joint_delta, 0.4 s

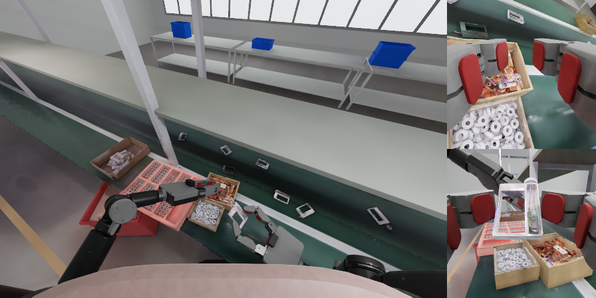R joints -87 101 -158 -26 -163 -114 3, 308 -64 238, 60 78 16, 80 -61 -3, 33. L joints -81 -106 116 -109 -18 60 11, 469 36 197, 47 -72 -52, -59 -69 42, 37. Torso joints 204. Base. Camera 80 2 879, 69 -1 -73, 0 -100 1

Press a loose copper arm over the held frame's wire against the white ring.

R492484506493495475503491 L499504529551544440499499 B500500500
